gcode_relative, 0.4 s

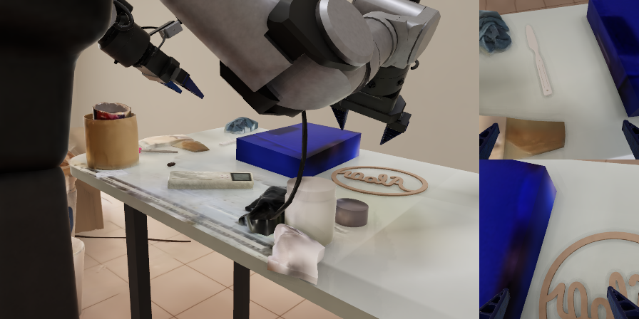R 580 -171 94, 56 45 -69, 37 -89 -28, 80. L 443 214 149, 81 -12 -57, -15 -99 0, 103. Camera -214 -641 283, 67 69 -27, 72 -69 1

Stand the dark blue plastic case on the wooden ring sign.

T1 G91 G1 X-4.3 Y43.8 Z8.6 A5.0 B-0.8 C3.6 S98.3
